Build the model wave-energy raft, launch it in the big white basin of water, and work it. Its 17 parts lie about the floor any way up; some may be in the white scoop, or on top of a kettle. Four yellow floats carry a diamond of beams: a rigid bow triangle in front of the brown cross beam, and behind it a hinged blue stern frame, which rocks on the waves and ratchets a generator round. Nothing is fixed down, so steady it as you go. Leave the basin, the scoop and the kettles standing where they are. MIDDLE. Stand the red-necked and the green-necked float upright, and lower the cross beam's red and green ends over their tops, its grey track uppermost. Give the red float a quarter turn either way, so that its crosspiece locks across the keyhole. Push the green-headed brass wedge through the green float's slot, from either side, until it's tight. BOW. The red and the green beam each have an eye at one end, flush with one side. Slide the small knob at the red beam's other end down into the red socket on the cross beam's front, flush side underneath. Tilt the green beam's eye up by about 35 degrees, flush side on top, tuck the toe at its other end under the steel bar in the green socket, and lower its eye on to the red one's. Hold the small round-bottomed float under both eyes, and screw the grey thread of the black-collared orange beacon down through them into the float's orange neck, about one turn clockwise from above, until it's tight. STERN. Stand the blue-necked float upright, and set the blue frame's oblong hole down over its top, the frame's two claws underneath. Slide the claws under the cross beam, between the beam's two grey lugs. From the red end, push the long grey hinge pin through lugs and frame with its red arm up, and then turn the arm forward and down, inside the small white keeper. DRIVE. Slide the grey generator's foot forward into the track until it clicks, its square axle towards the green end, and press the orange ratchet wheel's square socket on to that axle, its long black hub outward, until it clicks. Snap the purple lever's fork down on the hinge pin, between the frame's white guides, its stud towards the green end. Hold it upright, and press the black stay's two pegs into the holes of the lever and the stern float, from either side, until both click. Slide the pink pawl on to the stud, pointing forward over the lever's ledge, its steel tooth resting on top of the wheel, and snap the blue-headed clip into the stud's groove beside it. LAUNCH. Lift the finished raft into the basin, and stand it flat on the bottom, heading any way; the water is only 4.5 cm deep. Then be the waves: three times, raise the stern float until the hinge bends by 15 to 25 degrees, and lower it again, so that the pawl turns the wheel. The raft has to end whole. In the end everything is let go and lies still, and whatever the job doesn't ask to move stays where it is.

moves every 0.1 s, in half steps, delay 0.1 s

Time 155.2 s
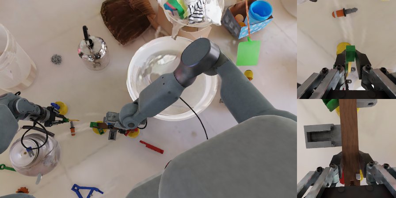C571 R462777305474596502508501600028e546648336 L400758309529596504500496600016e399621247

L576592493489516506490e537538570
L547554490492510503490e521522538
L503514493
L491500501
hold
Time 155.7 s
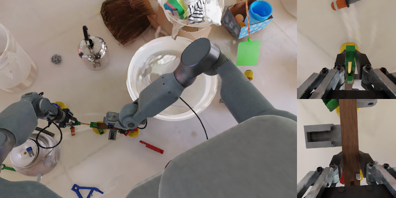C571 R462777305474596502508501600028e546648336 L410769308527596497507501600016e403626256

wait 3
L506500500
L513502501
L520502499
L520502499e508486518
L519502501e511484521
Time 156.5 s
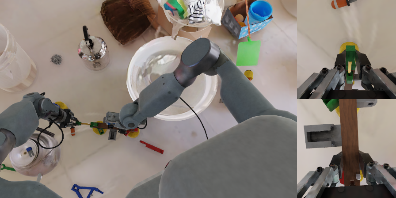C571 R462777305474596502508501600028e546648336 L412770309526596498506501600016e404625256

L513502499
L513502499
L515502500
L516500502503502499490
L514500501e511488517
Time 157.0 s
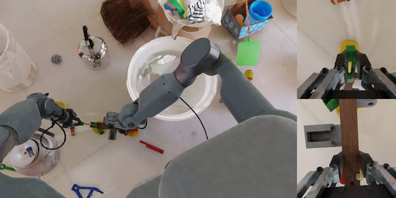C571 R462777305474596502508501600028e546648336 L415770309526597498507500600016e405623259

L513502499e512488520
L512502496
L514502497
L514500501
L517500500
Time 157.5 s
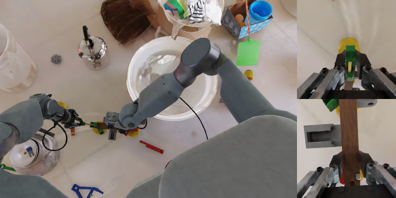C571 R462777305474596502508501600028e546648336 L417770308526597498508500600016e406621261

L517502500
L513502499e509496514
L509500499e508496514
hold
hold
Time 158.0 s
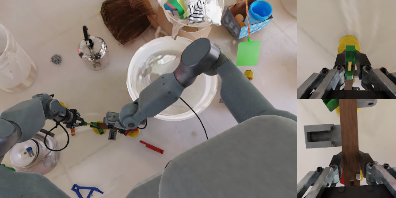C571 R462777305474596502508501600028e546648336 L418771308526597498508500600016e407620262

L504500500
L504500500
L504500500
L504500500
hold
L507500498
L511500500
L513500499
L513500499
L515498500
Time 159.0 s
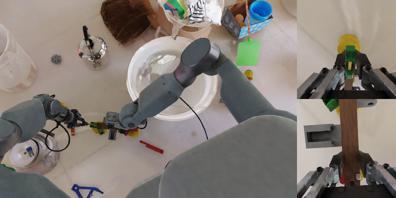C571 R462777305474596502508501600028e546648336 L420771308526597498507500600016e407620263

L513498501e508494512
L515498500e509492514
L515498500
L515498500
L519498501
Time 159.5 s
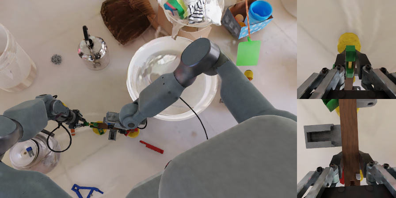C571 R462777305474596502508501600028e546648336 L421771308525597498507500600016e408619264

L522498500
L523498501
L523498501
L523498501
L523500501
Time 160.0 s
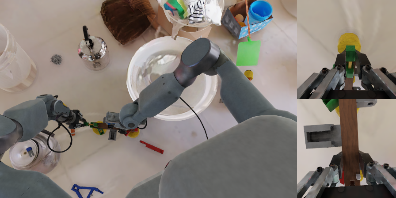C571 R462777305474596502508501600028e546648336 L421771308524597498507500600016e408618264

L523500501
L523500501
L523500501
L523500501
L523500501
L523500502
L523500501
L523500501
L523500501
L523500501
L511500500
L502500501
L502500501
L502500501498502499514
L502498501498502499511
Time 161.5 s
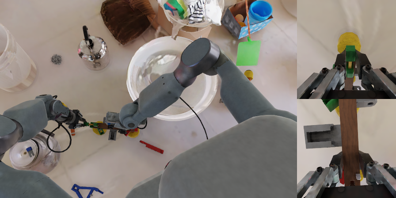C571 R462777305474596502508501600028e546648336 L421771308526597498508500600016e408619264

L502500501500500500508
L495502502
L494500500
L496500500
hold
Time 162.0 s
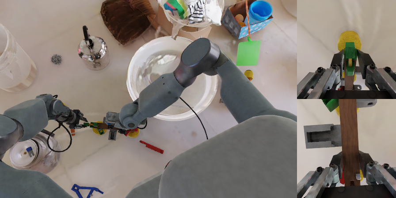C571 R462777305474596502508501600028e546648336 L422771308526596498508500600024e408618264

L495488502
L493476502
L491470501
L492472499
L492472499
L492474499500502500518
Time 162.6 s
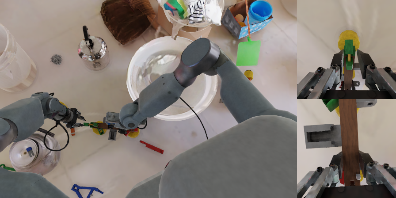C571 R462777305474596502508501600028e546648336 L420764308526597498508500600024e407614262

L494478500500502500518
L496482499500500500530
L496482499498500499520
L497488497498500499513
L499494502
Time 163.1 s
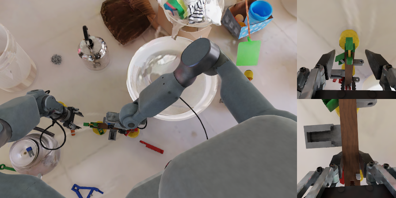C571 R462777305474596502508501600028e546648336 L419760308526597497508501600058e406611261

L500498500
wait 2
L503500499497484501500
L505500498495468502500
L508498497492464503506
L509498499492464503506
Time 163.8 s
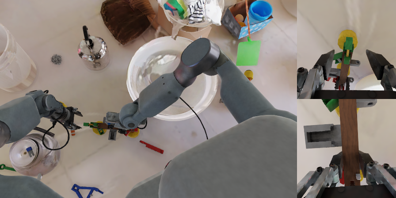C571 R462777305474596502508501600028e546648336 L419760308525597499493503600059e406610260

L510498502492464503506
L509498499493462502500
L509498499495462502505
L507498498494464504500
L511498500492464503505
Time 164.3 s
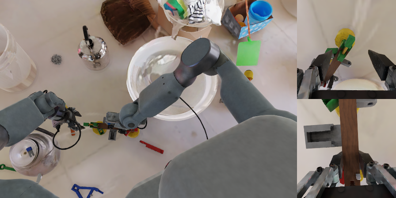C571 R462777305474596502508501600028e546648336 L421760308522598500456509589068e404610257

L510498502492464503500
L508498501494464504505
L509500499495464502500
L510500497493462502505
L510500497492462503500
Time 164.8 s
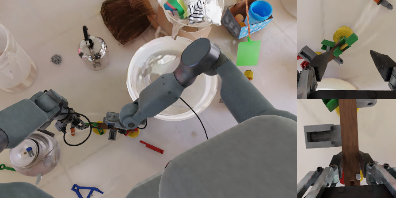C571 R462777305474596502508501600028e546648336 L422759309518598501428513568074e403611255

L511500498492464503505
L511500498493464502500
L510500497493464502506
L510500497492464503500
L511500500492464503505e506494511
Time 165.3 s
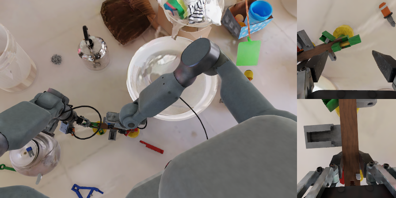C571 R462777305474596502508501600028e546648336 L423759309515599501410514542080e401612253

L511500500493464502500e510486519
L503500497491466505505
L502500494491464505500
L507500498497480503500e506490511
L503500497e508488514
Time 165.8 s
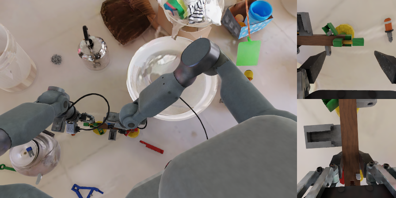C571 R462777305474596502508501600028e546648336 L425759309513599499401513510086e402612254

hold
hold
hold
hold
L503510499
L504518500
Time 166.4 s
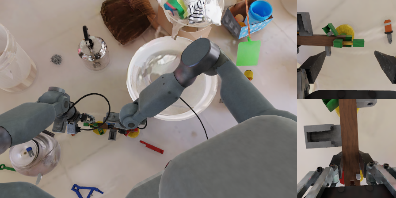C571 R462777305474596502508501600028e546648336 L425759309512599499401512510086e404611257

L503522499e518498531
L502518501e520494536
L494516500
L494514500
L498514499498500499500
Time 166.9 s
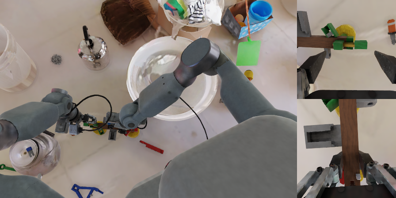C571 R462777305474596502508501600028e546648336 L426763309512599499401512510086e406611261

L501514498e518498526
L498512499e520492527
L494510498
L494508500
L500510500
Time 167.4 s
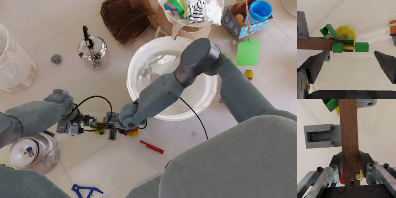C571 R462777305474596502508501600028e546648336 L426766308513599498401513510086e409611265

L502512501e512500518
L500512500e515500521
L496510499
L496510500
L499512502
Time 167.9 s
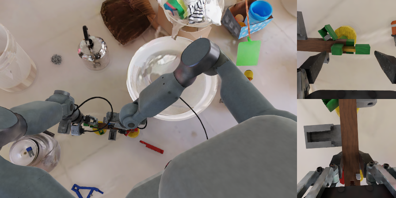C571 R462777305474596502508501600028e546648336 L427768308513599498401513510086e411612268

L500512500
L500508500
L502504501500500500460e509496510
L501502503500500500460e509496510
L497500501500500500460
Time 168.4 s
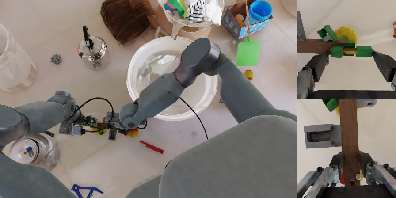C571 R462777305473596502508501600028e546648336 L428770308514599498401514510064e412613269

L493500502502500501460
L493500502502500501460
L493500502501500503460
L493500502
L493500502
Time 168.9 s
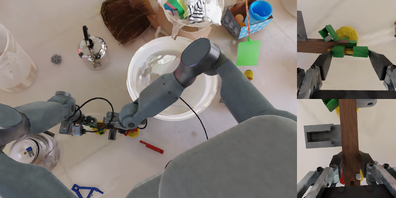C571 R462777305473596502508501600028e546648336 L428770308514599499401514509064e412613269

L496500500
L496500500
L496500500
L496500500
L496500500
L496500500
L496500500
L496500500
L496500500
L496500500
L496500500
L498500499
L500500500
L500500500500500500514
L500500500500500500511
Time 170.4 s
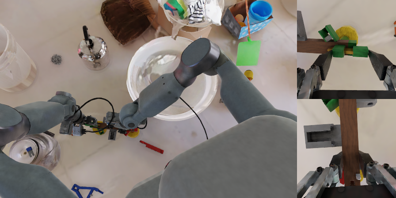C571 R462777305473596502508501600028e546648336 L428770308513599499401513510064e412613269

L500500500500500500509
L506500500
L509500499
L509500499
L507500498
L505488498
L503476499
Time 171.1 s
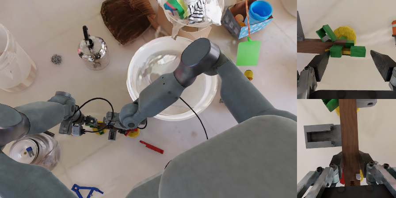C571 R462777305473596502508501600028e546648336 L427769308512599499401512509074e412611269

L501470498
L501470496e506470502
L501470496e507468505
L503470499
L503470497
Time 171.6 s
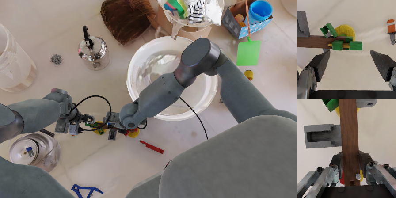C571 R462777305473596502508501600028e546648336 L426762309512599499401512510074e412606268

L504476495
L504488495
L504498495e506494507
L505500493e508496507
L505500498
